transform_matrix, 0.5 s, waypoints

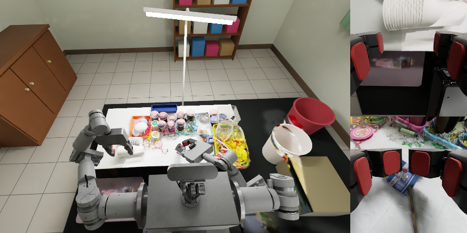R 490 -10 41, 66 45 -61, 57 -82 1, 2. L 390 424 133, 3 -2 -100, -1 -100 2, 106. Camera -127 54 1184, 62 -2 -79, -4 -100 -1
right matrix: 0.492 0.572 0.656 0.490 0.357 -0.820 0.448 -0.010 0.794 0.013 -0.608 0.041; gripper: 0.002
left matrix: 0.999 -0.011 0.032 0.390 -0.011 -1.000 -0.017 0.424 0.032 0.017 -0.999 0.133; gripper: 0.106

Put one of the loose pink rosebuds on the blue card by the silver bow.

right matrix: 0.495 0.571 0.655 0.489 0.357 -0.821 0.446 -0.010 0.792 0.013 -0.610 0.036; gripper: 0.000
